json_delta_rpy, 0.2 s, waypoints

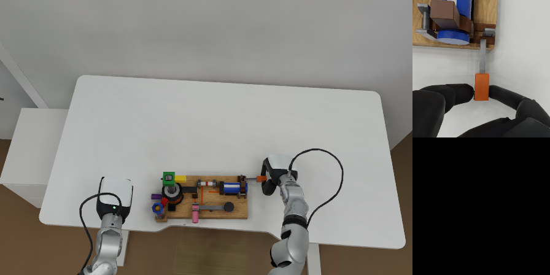R 427 -225 40, 2 27 -96, 100 5 4, 16, tips -11 96 188, -10 128 191, -17 98 120, -37 101 116, -58 103 121. L 325 217 165, 36 21 -91, 93 -19 32, 20, tips -6 87 196, -5 121 200, 5 92 124, 26 97 121, 46 101 126. Camera -3 -30 1193, 45 0 -89, 0 -100 0

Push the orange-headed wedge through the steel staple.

{"right": {"position": {"x": 2.2, "y": -3.4, "z": 3.8}, "rotation": {"roll": -0.4, "pitch": 0.0, "yaw": -0.5}, "grip": 0.00, "thumb": {"thumb_x": 0.0, "thumb_y": -0.1, "thumb_z": 0.0}}, "left": {"position": {"x": 8.5, "y": 21.1, "z": 7.2}, "rotation": {"roll": 4.6, "pitch": -1.1, "yaw": 2.8}, "grip": 0.26, "thumb": {"thumb_x": 0.0, "thumb_y": 0.8, "thumb_z": -0.4}}}
